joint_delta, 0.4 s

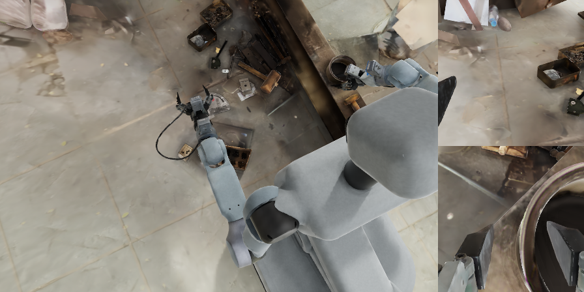R joints -109 32 54 111 19 -24 -38, 344 -374 246, 47 32 -82, 70 -70 14, 45. L joints 79 -77 -32 -115 -9 23 4, 539 222 364, 96 -12 -26, -13 -99 -3, 101. Camera 63 314 1439, 20 -8 -98, -44 -90 -1

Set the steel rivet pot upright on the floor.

R502499499498502500501456
